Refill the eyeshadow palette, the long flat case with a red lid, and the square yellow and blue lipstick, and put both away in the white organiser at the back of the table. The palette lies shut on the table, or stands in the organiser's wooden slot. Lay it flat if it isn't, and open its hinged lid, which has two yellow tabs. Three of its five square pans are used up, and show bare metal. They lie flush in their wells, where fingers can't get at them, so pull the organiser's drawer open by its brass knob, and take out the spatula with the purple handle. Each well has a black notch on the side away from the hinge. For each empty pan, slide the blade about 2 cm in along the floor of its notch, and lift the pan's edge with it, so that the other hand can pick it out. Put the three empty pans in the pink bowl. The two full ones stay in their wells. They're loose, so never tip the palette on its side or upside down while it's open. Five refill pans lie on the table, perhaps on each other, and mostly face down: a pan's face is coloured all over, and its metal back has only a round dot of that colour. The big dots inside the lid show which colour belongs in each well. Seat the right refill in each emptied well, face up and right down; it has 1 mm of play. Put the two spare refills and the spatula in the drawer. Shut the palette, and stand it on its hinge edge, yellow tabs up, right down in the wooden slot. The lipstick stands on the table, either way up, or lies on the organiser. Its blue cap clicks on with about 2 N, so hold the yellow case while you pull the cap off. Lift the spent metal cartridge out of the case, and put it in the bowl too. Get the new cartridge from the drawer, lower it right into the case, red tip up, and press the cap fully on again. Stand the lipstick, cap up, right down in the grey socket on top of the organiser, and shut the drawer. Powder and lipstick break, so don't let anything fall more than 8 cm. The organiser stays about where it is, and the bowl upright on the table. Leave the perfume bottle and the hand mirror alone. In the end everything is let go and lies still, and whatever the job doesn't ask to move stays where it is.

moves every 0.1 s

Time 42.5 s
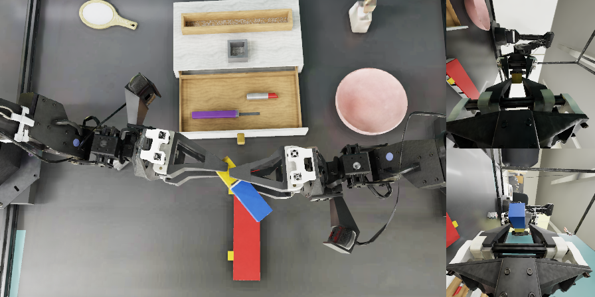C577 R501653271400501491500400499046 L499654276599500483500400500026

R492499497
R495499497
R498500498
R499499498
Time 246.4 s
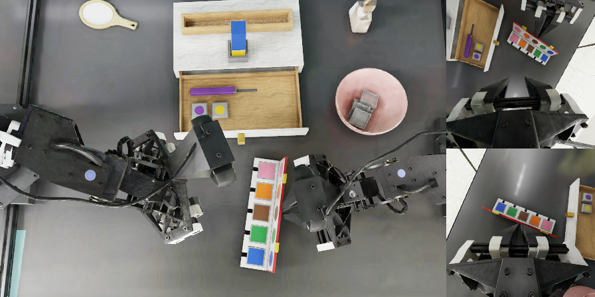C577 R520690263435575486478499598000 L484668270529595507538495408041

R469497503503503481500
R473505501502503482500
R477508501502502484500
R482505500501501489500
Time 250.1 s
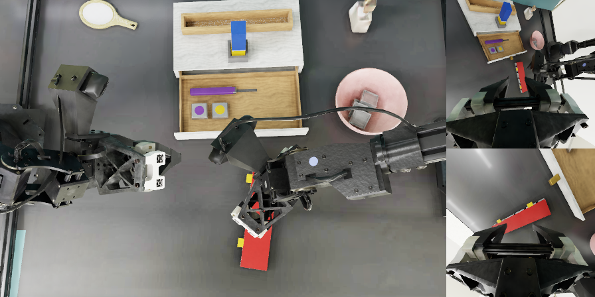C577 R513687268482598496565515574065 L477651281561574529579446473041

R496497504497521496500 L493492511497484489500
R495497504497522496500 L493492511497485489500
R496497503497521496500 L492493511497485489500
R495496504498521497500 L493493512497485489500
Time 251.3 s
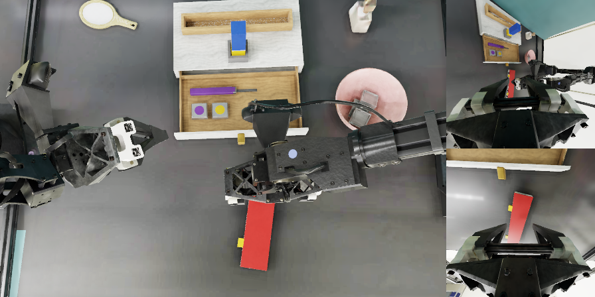C577 R516690272498600499600502501065 L474645286566564540570429499041

R496503503500516498500 L500502500
R495503501500510499500 L500502500
R495505502500506500500
R495505501500506500500
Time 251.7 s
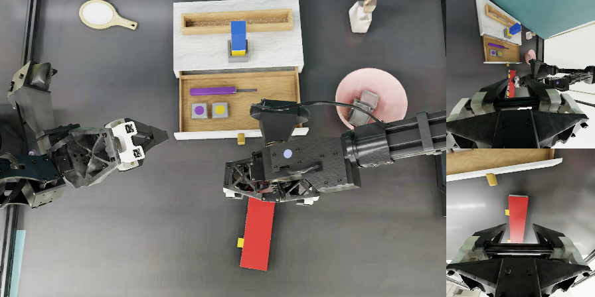C577 R516692272501600499599499489065 L474646286565565540571429498041

R495503501500505500500
R496501501
R495499501
R495498500
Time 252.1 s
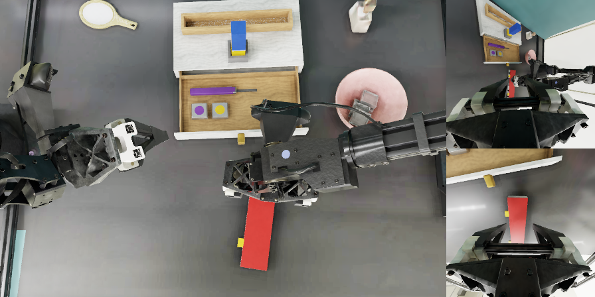C577 R516693272501600499599498486065 L474646286565565540571429498041

R495498501
R495497500
R496497500
R497498500
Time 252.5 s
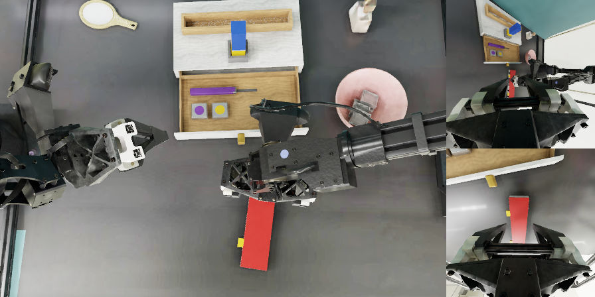C577 R515693272501600499599499486065 L474646286565565540571429498041

R498499500
hold
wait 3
R500507499
R499514499
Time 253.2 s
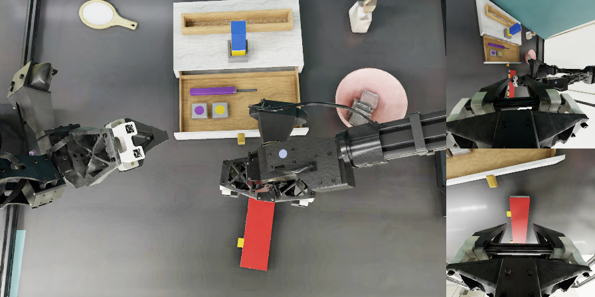C577 R515694272500600499599499485065 L474646286565565540571429498041

R500517499
R502516498
R503514498
R505513498
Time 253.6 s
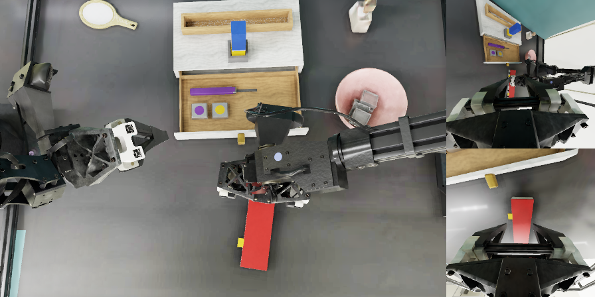C577 R513698272499600499599500485065 L474646286565565540571429498041

R506513499501499499500
R506512498
R506513498
R505511498
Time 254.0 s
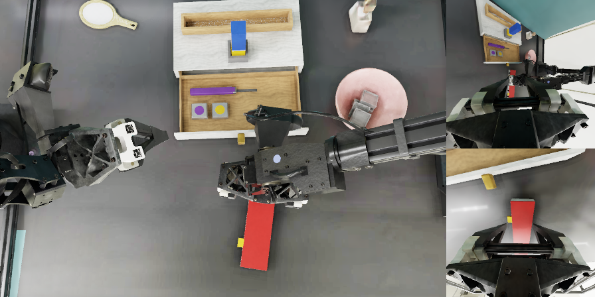C577 R513701273499600499599501485065 L474646286565565540571429498041

R505508498
R506505498
R506504498
R506503498
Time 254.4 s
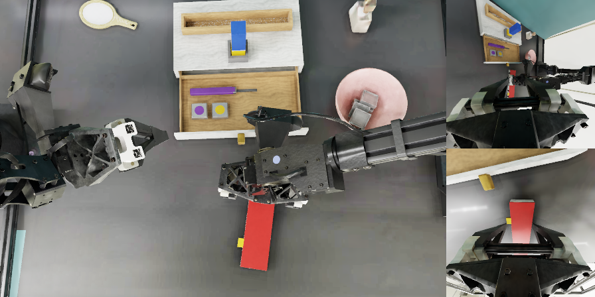C577 R514702273500600499599500485065 L474646286565565540571429498041

R504502498
R502501498
R502501497
R500500498
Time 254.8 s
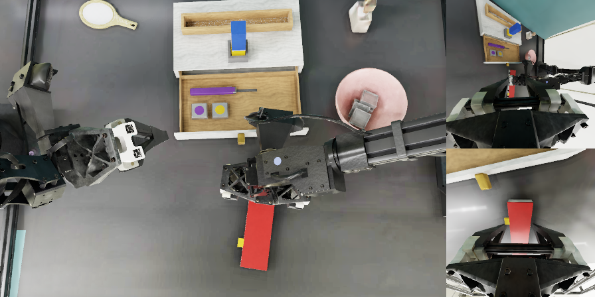C577 R514702272500600500599500485065 L474646286565565540571429498041

hold
hold
hold
R500499500500501500471
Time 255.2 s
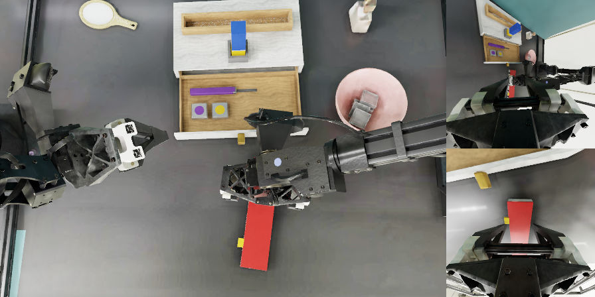C577 R514702272500600500599500485059 L474646286565565540571429498041

R500500500500501500471
R500500500500500500482
R500499500500500500489
R500500500500500500489
R500500500500500500489
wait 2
R499485501499498505490
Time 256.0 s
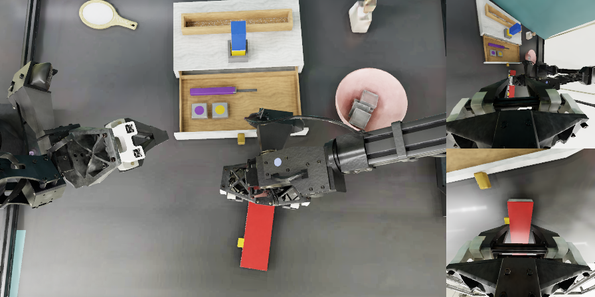C577 R515702272500600500599500485048 L474646286565565540571429498041

R499470502498495511490
R498469502498496511490
R493462507498497515490
R492459513497497517490
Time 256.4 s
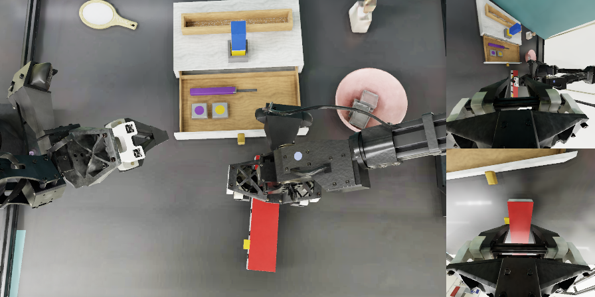C577 R515694272489599497599511492048 L474646286565565540571429498041

R491463514497498515490
R490464522498500515490
R489464526499500517490
R489466525499501516490
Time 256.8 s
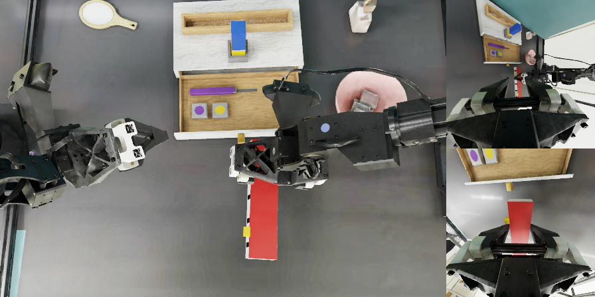C577 R513685278473596495596527494048 L474646286565565540571429498041

R489466526499502516490 L515499499
R489467527500501516490 L530496498
R489465527500501516490 L540492497
R488463529501501517490 L543492497
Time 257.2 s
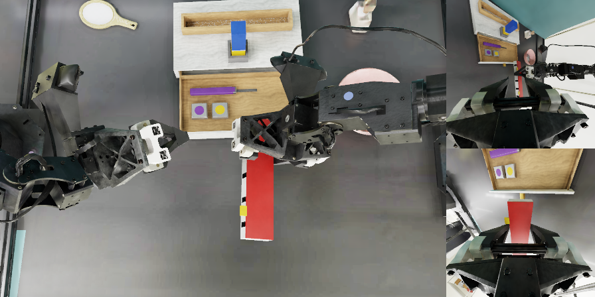C577 R510676286458591495591542494048 L483646286564565541572431498041

R488461531502501518490 L544494498
R490466527502502517490 L537495500
R491468526502502515490 L526497501
R491471523503502514490 L517498501
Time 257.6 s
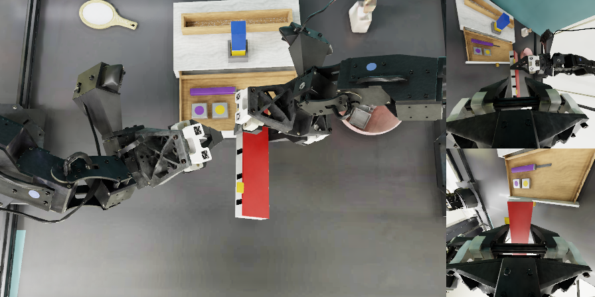C577 R508667294444583497583556495048 L493647286564566541572431498041

R492473521503501513490 L513498502
R492475519503501511490 L511497502
R494478515502501509490 L509496501
R495481513501502508490 L507493501499500497500
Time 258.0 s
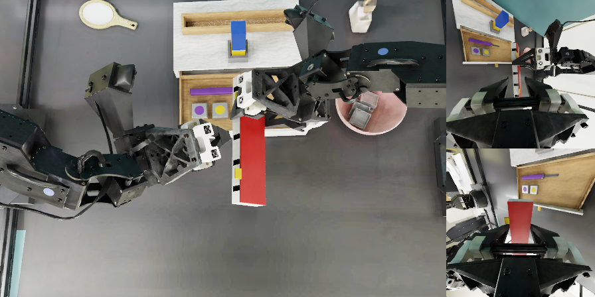C577 R506663298437578499578563497048 L496649287564566540573431498041

R495481513501502508490 L505493500499500497500
R495483513502501507490 L505491499499500497500
R495483513502501507490 L504492499
R496483512502501507490 L504492499
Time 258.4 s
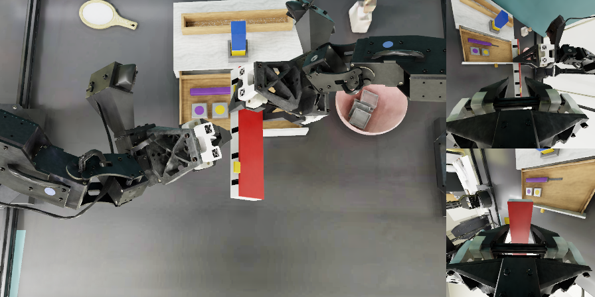C577 R505660300434575499575566498048 L496649287564565540572431497041

R496483512502502507490 L504492499
R496485511502502506490 L503493500
R497487509501502505490 L502495500
R497488507501501504490 L501496499
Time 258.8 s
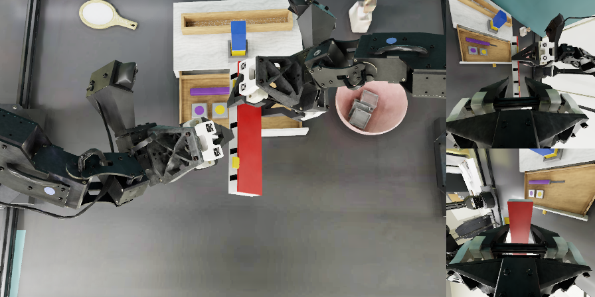C577 R505659301432573500573568498048 L497648287565565540571430498041

R497489506501501503490 L500498500
R498489507501501503490 L500498500
R497489507501501503490
R497489505501501503490
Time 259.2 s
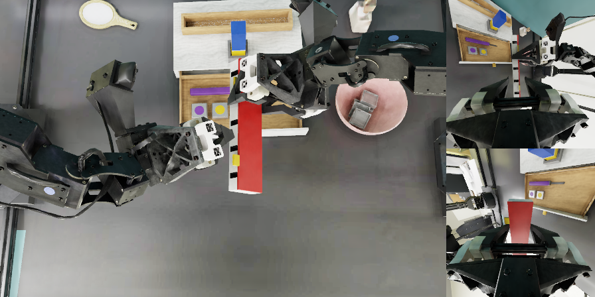C577 R505658302431572500572569498048 L497648287565565540571430498041

R497493503
R497493502
R497495501
R499497501
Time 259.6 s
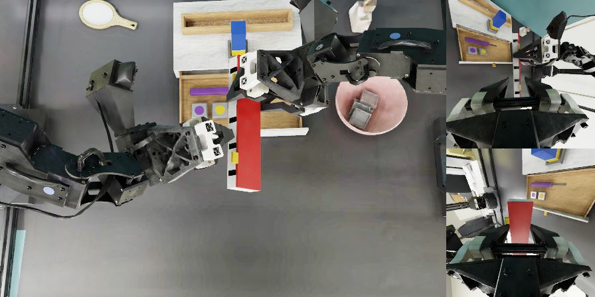C577 R505657302430571501571570498048 L497647287565565540571430498041

R499498501
hold
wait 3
L506506502
L510512504500500499500
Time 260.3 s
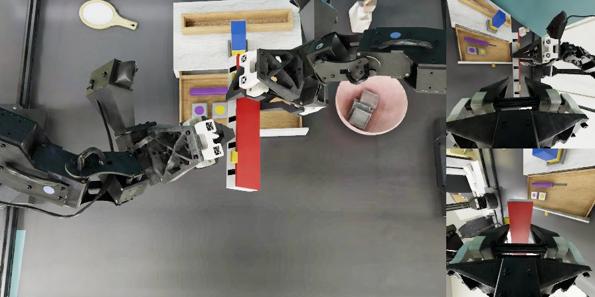C577 R504656303430571501571570498048 L498647287566564540570429499041

L512516505
L510516504
L508515503
L506514503
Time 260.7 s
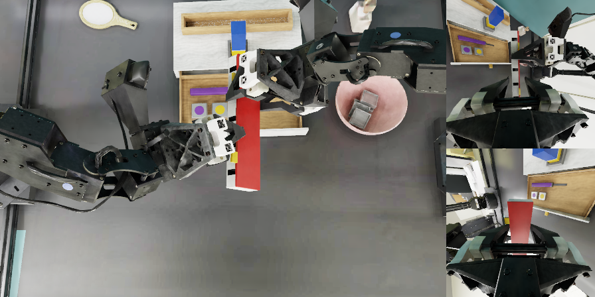C577 R504656303430571501571570498048 L501651288567563540569428499041

L506512504
L506512504
L506511503
L507510503
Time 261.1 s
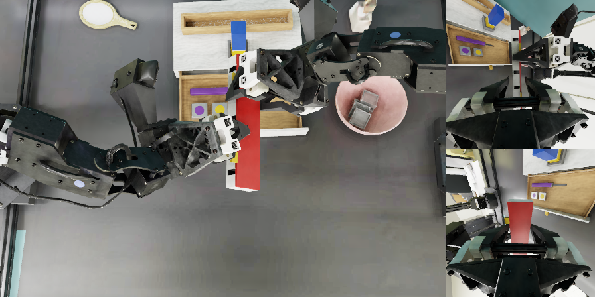C577 R504656303430571501571570498048 L503653290566563540570428498041

L506507502
L504504501
L503503499
L502503499
L502503499
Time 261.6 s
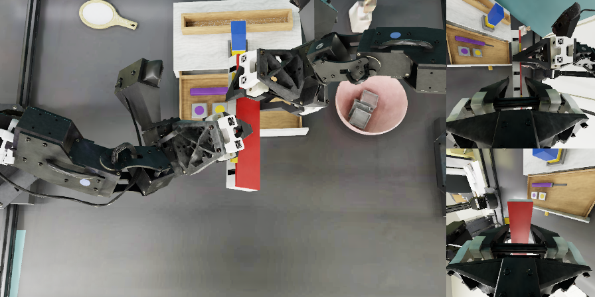C577 R504656303430571501571570498048 L504654290566564540570428498041

L502503499
L501503499
L501502499
hold
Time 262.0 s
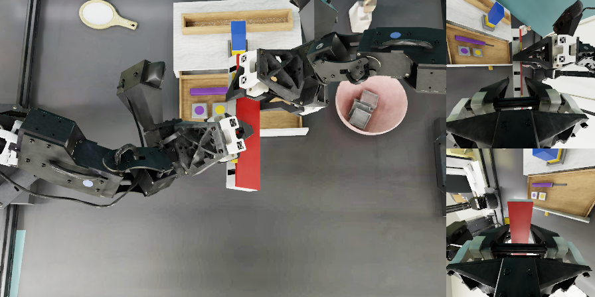C577 R504656303430571501571570498048 L504655290566564540570429498041

hold
L500500500500500499468
L500499499500500499468
L499500499500500500480
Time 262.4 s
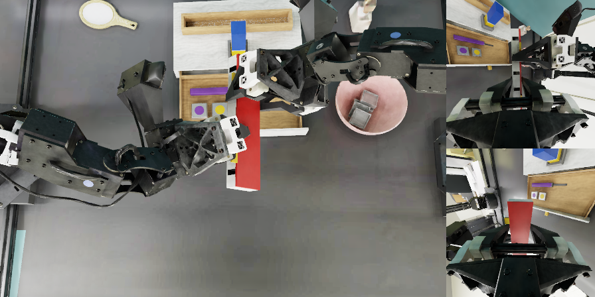C577 R504656303430571501571570498048 L504655290566563540569428499022

L499501500500500500488
L499501500500500500488
L499501500500500501488
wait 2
R500501500500500500519
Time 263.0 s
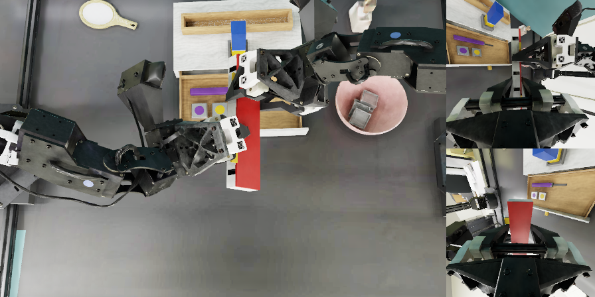C577 R504656303430571501571570498050 L504655290566563540570428499022

R500500500500501500519
R500501499500500500513
R501502499
R501502499
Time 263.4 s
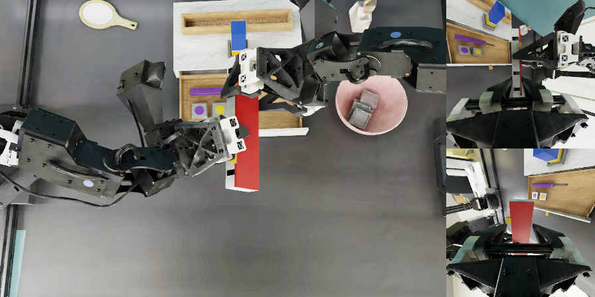C577 R504656303429571502571571498065 L504655290566564540570429499022

R501502500
R501502500
R512491500
R523481499
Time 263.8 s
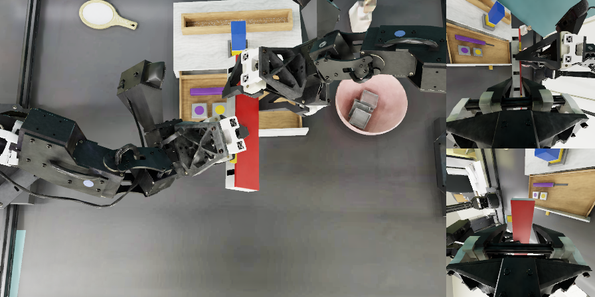C577 R506653302429570501570571499065 L504655290566564540570429499022

R524482500
R522495499503497497460
R519507496507492495460
R515519495512488493460 L499495509504505504490
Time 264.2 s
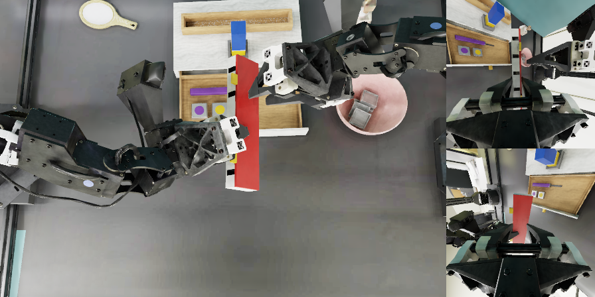C577 R512649302429571501571570508026 L504655290566564540571430496022

R510526495514486493467 L499490518508509509490
R508532492514484492479 L499485527509511511490
R506534490514483492500 L499479531508510509490
R505536490514483492500 L499480532507511509490
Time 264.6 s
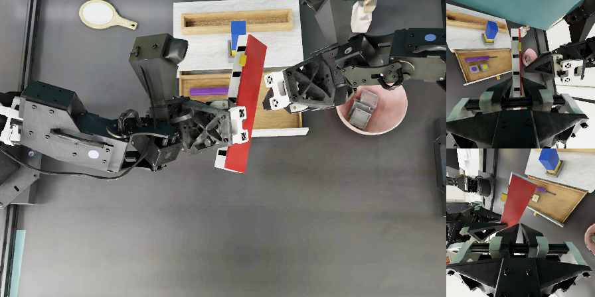C577 R514656300434575502571562534000 L503654298560569539580445475022

R505537490514483492500 L499482530506511509490
R506538490513483492500 L500483530506512508490
R506537490513483492500 L500485530506512508490
R506537490513483492500 L500486531506512508490
